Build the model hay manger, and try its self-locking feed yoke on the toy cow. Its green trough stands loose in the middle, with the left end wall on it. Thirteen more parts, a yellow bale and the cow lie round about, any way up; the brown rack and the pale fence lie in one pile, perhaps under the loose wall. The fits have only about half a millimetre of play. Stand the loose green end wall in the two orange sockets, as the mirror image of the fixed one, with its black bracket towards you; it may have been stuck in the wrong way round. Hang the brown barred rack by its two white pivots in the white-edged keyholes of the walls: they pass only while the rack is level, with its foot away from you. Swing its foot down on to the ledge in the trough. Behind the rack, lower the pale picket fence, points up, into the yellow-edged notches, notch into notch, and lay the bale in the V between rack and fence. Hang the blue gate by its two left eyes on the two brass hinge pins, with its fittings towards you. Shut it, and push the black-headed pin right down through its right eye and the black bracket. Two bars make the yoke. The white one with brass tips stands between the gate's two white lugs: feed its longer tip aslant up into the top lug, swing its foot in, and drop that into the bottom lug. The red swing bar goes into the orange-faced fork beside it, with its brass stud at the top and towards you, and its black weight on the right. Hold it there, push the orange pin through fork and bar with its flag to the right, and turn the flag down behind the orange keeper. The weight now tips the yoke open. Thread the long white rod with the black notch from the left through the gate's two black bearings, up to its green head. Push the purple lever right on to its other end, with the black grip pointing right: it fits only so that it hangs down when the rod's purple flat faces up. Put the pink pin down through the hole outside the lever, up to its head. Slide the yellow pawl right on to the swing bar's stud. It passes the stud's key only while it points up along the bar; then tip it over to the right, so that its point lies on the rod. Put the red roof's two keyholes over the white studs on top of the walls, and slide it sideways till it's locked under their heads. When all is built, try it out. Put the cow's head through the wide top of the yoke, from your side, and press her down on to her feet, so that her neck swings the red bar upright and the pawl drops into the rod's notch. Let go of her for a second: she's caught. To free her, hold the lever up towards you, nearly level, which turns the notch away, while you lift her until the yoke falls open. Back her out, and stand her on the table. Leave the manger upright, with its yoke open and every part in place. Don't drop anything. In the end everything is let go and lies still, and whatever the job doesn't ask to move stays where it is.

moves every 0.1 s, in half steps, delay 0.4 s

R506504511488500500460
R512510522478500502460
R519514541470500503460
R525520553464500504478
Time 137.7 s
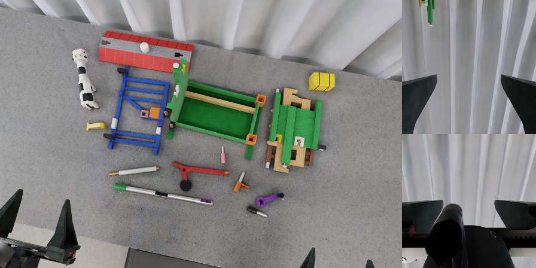C578 R554617226518504598402504518086 L428622249520510597402505520085

R533532565465500506490
R536540571465498508500
R540550579469498509500
R541554584473498509500
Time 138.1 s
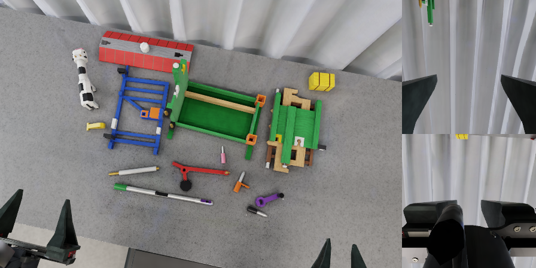C578 R557622233518526595402505518032 L428622249520510597402505520085

R541560588477498510500
R539560589481498509500
R535564589485498507500
R531568588487500506500
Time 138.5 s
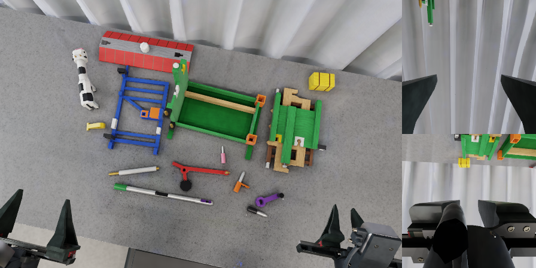C578 R566635250515553584401502517030 L428622249520510597402505520085

R529572586489500506500
R524576585491500506500
R519586578491500506500
R518592570491502506500
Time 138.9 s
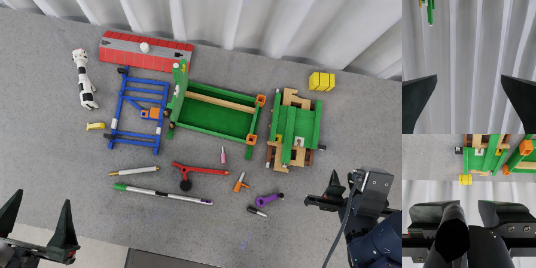C578 R572647264513563577401500516030 L428622249520510597402505520085

R514592560492502503500
R511590555494502503500
R507576543
R506564535
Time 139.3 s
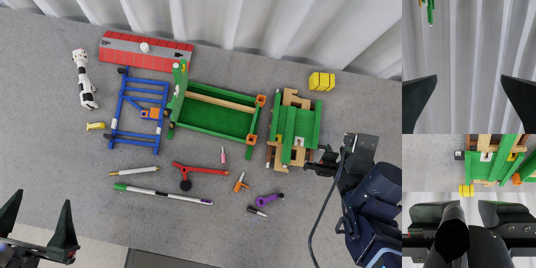C578 R577666281510569572401498516030 L428622249520510597402505520085

R503536520
R501516506
R500506502
R500506500
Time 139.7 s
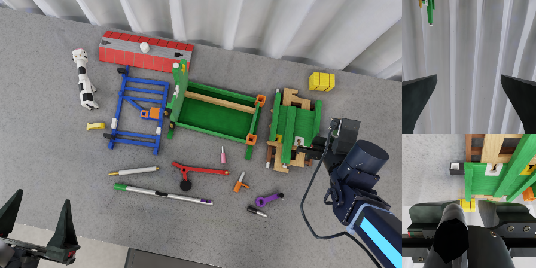C578 R578679289510571570401498516030 L428622249520510597402505520085

R500508500
R500508498
R500506500
hold
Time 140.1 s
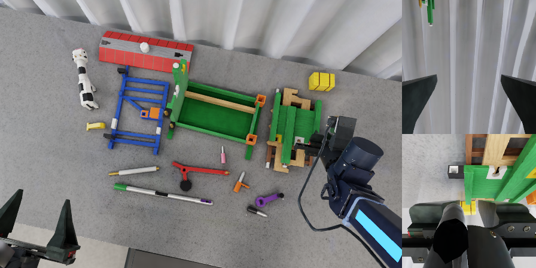C578 R579680289510570570401498516030 L428622249520510597402505520085

hold
hold
hold
R501508504
